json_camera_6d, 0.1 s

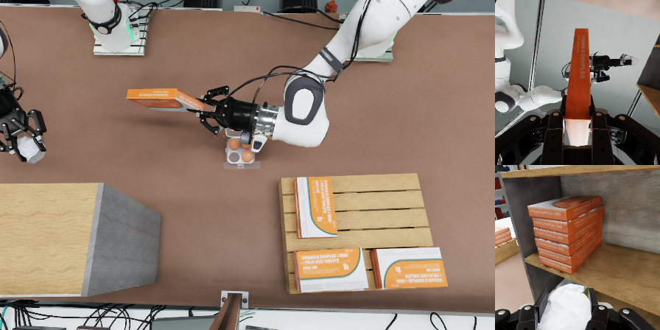R -562 -31 777, 51 85 8, -84 52 -13, 49. L -145 -160 792, -97 -23 8, -23 97 -6, 25. Camera 1040, 0 -32 -95
{"right": {"position": [-0.562, -0.031, 0.777], "rotation": [0.153, -0.001, -0.988, -0.845, 0.519, -0.131], "gripper": 0.049}, "left": {"position": [-0.145, -0.160, 0.792], "rotation": [0.061, 0.081, 0.995, -0.232, 0.971, -0.065], "gripper": 0.025}}

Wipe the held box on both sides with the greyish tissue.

{"right": {"position": [-0.628, 0.035, 0.794], "rotation": [0.110, 0.048, -0.993, -0.951, 0.296, -0.091], "gripper": 0.010}, "left": {"position": [-0.144, -0.163, 0.791], "rotation": [-0.078, 0.572, 0.816, -0.233, 0.786, -0.573], "gripper": 0.000}}
